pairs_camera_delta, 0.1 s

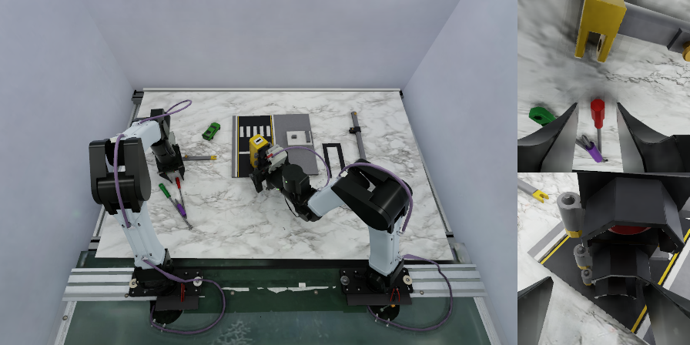R 11 -13 922, -59 -57 58, 80 -54 28, 85. L -287 19 938, -1 46 89, 94 -30 16, 35. Camera 840, 0 -49 -87

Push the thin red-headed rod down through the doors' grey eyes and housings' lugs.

R: grip=+1 | L: position x=+0 y=-1 z=+0 rotation rx=+0.3 ry=+0.1 rz=+0.0 grip=-35
